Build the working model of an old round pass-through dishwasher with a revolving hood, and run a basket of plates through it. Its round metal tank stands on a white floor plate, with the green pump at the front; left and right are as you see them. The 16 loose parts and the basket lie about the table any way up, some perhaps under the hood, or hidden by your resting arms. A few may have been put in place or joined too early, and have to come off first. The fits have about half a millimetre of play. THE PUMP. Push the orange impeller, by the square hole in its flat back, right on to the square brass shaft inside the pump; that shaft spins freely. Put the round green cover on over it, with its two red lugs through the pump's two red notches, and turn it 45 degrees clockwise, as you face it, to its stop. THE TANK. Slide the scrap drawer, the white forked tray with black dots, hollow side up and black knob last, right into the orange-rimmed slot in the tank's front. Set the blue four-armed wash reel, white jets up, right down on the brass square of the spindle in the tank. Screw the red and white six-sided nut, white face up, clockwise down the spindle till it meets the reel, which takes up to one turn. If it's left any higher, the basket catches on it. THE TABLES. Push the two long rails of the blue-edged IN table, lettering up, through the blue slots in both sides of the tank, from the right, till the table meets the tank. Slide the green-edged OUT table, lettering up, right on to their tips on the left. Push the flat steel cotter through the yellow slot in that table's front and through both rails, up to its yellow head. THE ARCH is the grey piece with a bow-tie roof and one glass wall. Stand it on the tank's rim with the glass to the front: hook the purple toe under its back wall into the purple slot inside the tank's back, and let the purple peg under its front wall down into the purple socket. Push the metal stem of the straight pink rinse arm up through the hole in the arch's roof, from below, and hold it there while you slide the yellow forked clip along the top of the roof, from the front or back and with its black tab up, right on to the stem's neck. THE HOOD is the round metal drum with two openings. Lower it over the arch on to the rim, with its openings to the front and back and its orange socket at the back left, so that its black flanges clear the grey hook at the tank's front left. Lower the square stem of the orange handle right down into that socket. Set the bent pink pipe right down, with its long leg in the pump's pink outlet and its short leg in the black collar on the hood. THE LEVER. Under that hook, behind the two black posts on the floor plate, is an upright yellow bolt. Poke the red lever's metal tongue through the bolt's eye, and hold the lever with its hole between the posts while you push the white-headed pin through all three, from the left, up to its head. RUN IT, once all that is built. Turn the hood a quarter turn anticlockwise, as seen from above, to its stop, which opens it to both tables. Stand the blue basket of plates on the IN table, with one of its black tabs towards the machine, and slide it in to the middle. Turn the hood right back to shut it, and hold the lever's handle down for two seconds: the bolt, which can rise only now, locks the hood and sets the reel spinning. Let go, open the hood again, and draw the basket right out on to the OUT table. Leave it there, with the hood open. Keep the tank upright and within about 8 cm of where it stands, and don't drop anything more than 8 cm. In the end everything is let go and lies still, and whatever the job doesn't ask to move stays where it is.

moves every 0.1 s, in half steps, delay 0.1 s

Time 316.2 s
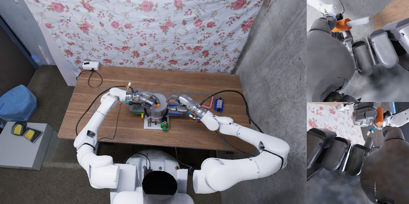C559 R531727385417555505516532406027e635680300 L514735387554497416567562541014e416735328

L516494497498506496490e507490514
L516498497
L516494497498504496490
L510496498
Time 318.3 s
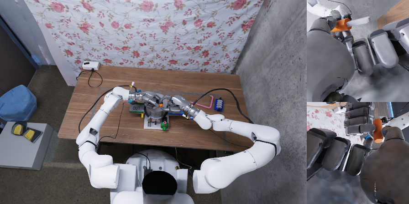C559 R521732387417555502518531407027e630679313 L518734387551494414571560537014e418734331

R492508498
R488508499
R486510499
R490508498
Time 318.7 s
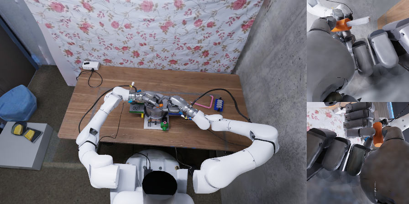C559 R520733387417555502518531407027e630679315 L518734387551494414571560537014e418734331

R494504498
hold
R498502498500500500471
R500502498500500500471
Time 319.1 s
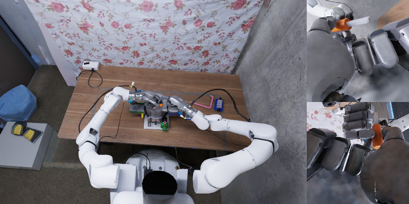C559 R518734387417555502518531407021e629679316 L518734387551494414571560537014e418734331

R500502500500502500488
R500502500500502500488
R502502502500500500488
hold
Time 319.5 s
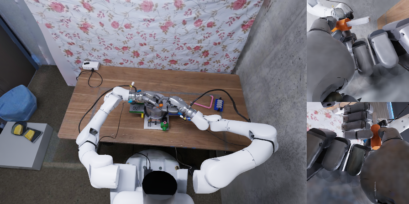C559 R518734387417555502518531407015e629679316 L518734387551494414571560537014e418734331

hold
hold
hold
L500500498500500500519
L500500498500500500519
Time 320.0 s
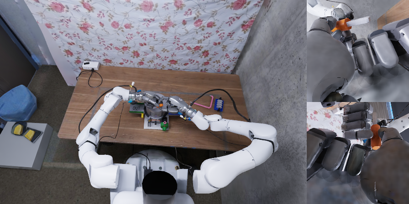C559 R518734387416555502518531407015e629679316 L518734387551494414571560537014e418734331

L500500498500500500512
hold
L500504502
L498504502
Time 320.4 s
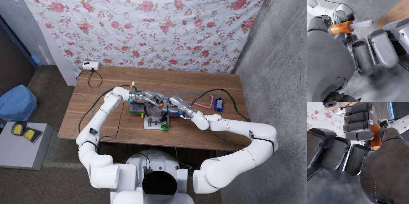C559 R519734387417555502518531407015e629679316 L518733386550494414571560537027e418734331

L498504502
L485512515
L473518525
L471520531
L485510521
L489510517
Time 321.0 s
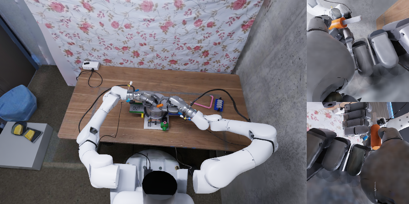C559 R518734387417555502518531407015e629679316 L514736390550494414571560537027e419733332

L487510515e494484510
L485510517e492482510
L487512517
L489510515
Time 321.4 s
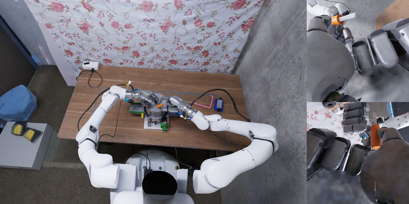C559 R518734387417555502518531407015e629679316 L512737392550493414571560537027e419731334

L489508513
L489508513
L490506510
L496504508e494488506
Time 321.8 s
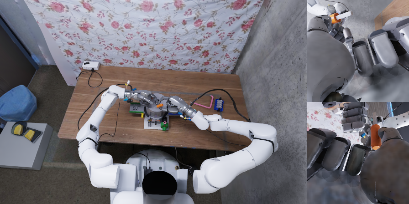C559 R518734387417555502518531407015e629679316 L509739393550493414571560537027e419730335

L498502506e494488504
L498504504
L498502504
L498502504
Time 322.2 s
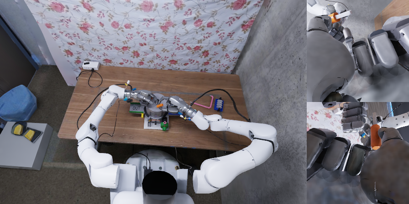C559 R518734387417555502518531407015e629679316 L509739394550494414571560537027e419729335

L498502504
L498502504
L498502504
L498502504
L498502504
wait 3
R502504510500506490490 L491502512508492504500
R507508522499514478490 L481506521516484505500
R507504530501518470490 L471508525522478505500
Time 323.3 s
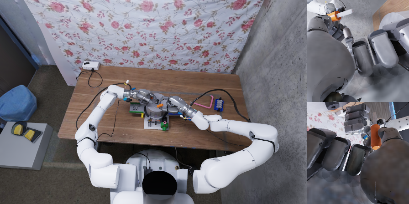C559 R519735388418557503517530406015e629679315 L509739395553496415569560540027e418729335

R508502532500518466490 L469512527524476505500
R504502536498516466490 L469512527524476507500
R498500540496516466490 L469512527524476507500
R486496551492514464490 L469512525526476507500
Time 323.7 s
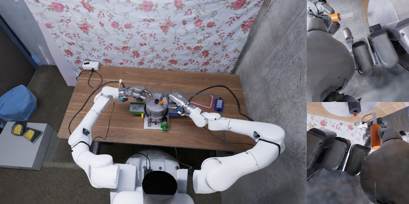C559 R521739396437577512509523403015e629670313 L502741403568515428556553564027e410729328

R477488559490510464490e453444554 L469514525524474507500
R467480566490508468490e441448561 L471512523522476505500
R463480570491508472490 L473512521522480505500
R471484553493506480490 L481510513514486503500
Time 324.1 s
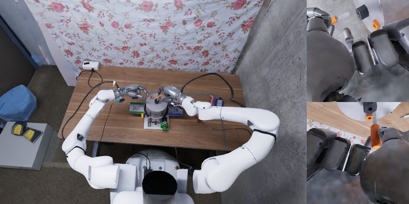C559 R518739406456590509505512401015e621660322 L497743409578528444542543580027e404729321

R466490548493506486490 L486508509510490502500
R464500542489506486490 L490506508510490504500
R462498538491504488490 L490504508508490504500
R470496535496504492490 L492504504506494502500
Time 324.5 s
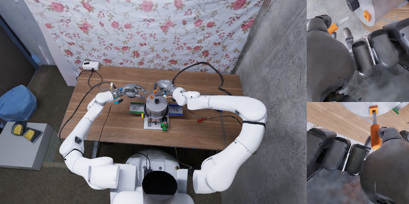C559 R511739416469595502501503400015e607653333 L493745412582536456532535588027e402730317

R479498525496504494490 L494504502504496500500
R489508513 L498504500
R494514508
R498518504
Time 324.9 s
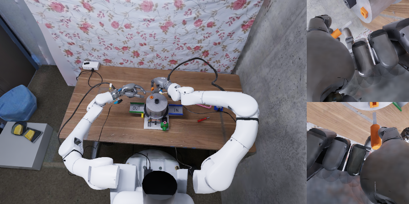C559 R507739420472596501499500400015e600652337 L492745413583537459530533590027e401730315

R498516504
R498516504
R498516502
R498516502498500498490
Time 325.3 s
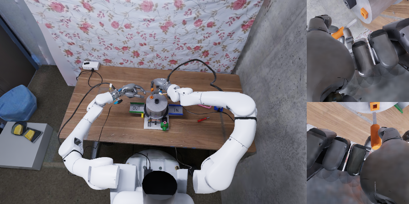C559 R507743421472596500499500400015e600654338 L492745413583537459530533590027e401730315

R498510502
hold
hold
hold
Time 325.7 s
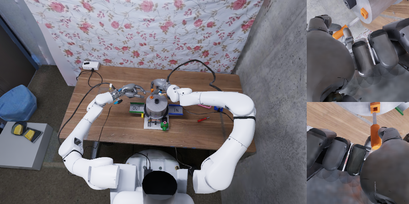C559 R506744421473596500499499400014e599655339 L492745413583537459530533590027e401730315

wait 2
R498506498502496498490
R496512496502492498490
R498514496500492498490
R502512498
R502508500
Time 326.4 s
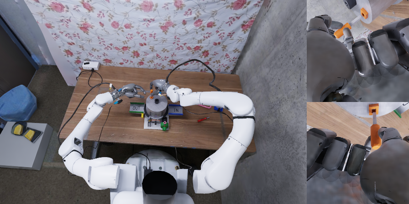C559 R506746420474597499503500400014e599655339 L492745413583537459530533590027e401730315

R500506500
R500506500
R500506502
R500508502
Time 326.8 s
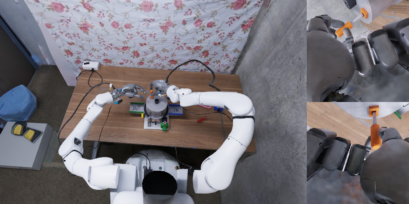C559 R506747420474597499503500400014e598656340 L492745413583537459530533590027e401730315

R500508500
R500508500
R502506500
hold
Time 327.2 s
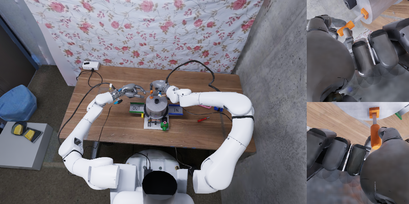C559 R505748420474597499503500400014e598657340 L492745413583537459530533590027e401730315

hold
hold
R500514500
R500524502500502500490
R500524500
